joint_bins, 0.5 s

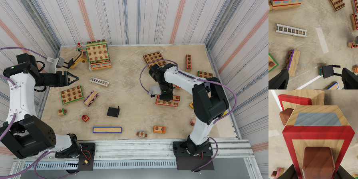R joints 30 105 74 -69 13 -50, 271 -201 62, -4 -28 -96, 98 -17 1, 31. L joints 23 80 76 -71 46 25, 296 298 236, 44 -59 -68, -27 -81 52, 69. Camera -113 -6 845, 49 0 -87, -2 -100 -1

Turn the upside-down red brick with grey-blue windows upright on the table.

128 127 127 129 128 127 0 128 128 128 128 128 128 196
